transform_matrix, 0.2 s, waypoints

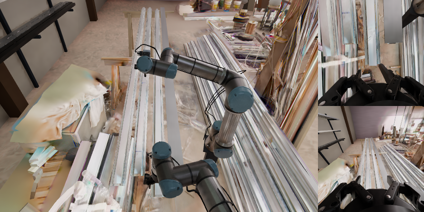R 527 -385 1321, 23 -80 -56, -97 -24 -4, 87. L 287 168 1005, 1 1 -100, -97 -24 -1, 88. Camera 182 578 1912, 20 -72 -66, -96 -28 1
right matrix: 0.103 -0.969 0.226 0.527 -0.554 -0.245 -0.795 -0.385 0.826 -0.043 -0.562 1.321; gripper: 0.087
left matrix: 0.244 -0.970 0.008 0.287 -0.970 -0.244 0.012 0.168 -0.009 -0.011 -1.000 1.005; gripper: 0.088

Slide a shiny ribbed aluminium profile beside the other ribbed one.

right matrix: 0.161 -0.956 0.246 0.533 -0.504 -0.294 -0.812 -0.383 0.849 0.007 -0.529 1.327
left matrix: 0.289 -0.957 -0.004 0.285 -0.957 -0.289 0.003 0.161 -0.004 0.003 -1.000 1.000
